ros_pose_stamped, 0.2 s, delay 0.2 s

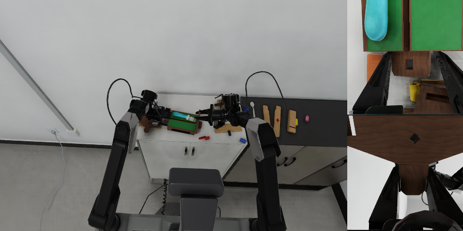R 474 -54 110, 17 93 -33, -98 18 0, 28. L 499 102 24, 19 -62 -76, -91 18 -38, 54. Camera -84 50 927, 56 2 -83, 3 -100 0
right_pose: {position: {x: 0.4743, y: -0.0542, z: 0.1105}, orientation: {x: -0.523, y: 0.625, z: 0.372, w: 0.444}}
right_gripper: {position: 0.0279}
left_pose: {position: {x: 0.4988, y: 0.1020, z: 0.0241}, orientation: {x: 0.549, y: -0.760, z: 0.329, w: 0.113}}
left_gripper: {position: 0.0541}

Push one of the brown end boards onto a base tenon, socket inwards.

right_pose: {position: {x: 0.4750, y: -0.0519, z: 0.1119}, orientation: {x: -0.518, y: 0.629, z: 0.365, w: 0.450}}
right_gripper: {position: 0.0455}
left_pose: {position: {x: 0.5065, y: 0.1077, z: 0.0253}, orientation: {x: 0.551, y: -0.759, z: 0.327, w: 0.116}}
left_gripper: {position: 0.0144}
